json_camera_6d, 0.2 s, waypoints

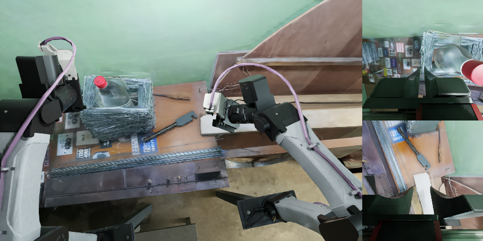R 125 -8 680, -65 2 76, 18 -97 18, 49. L -314 -64 591, -21 -35 91, 98 -8 19, 11. Camera 814, 0 -30 -95
{"right": {"position": [0.125, -0.008, 0.680], "rotation": [-0.739, -0.257, -0.623, 0.184, -0.966, 0.180], "gripper": 0.049}, "left": {"position": [-0.314, -0.064, 0.591], "rotation": [-0.002, -0.935, -0.356, 0.978, -0.076, 0.194], "gripper": 0.011}}

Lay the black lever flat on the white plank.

{"right": {"position": [0.070, 0.006, 0.710], "rotation": [-0.661, 0.030, -0.750, -0.175, -0.978, 0.114], "gripper": 0.042}, "left": {"position": [-0.309, -0.066, 0.602], "rotation": [0.000, -0.937, -0.350, 0.975, -0.077, 0.207], "gripper": 0.011}}
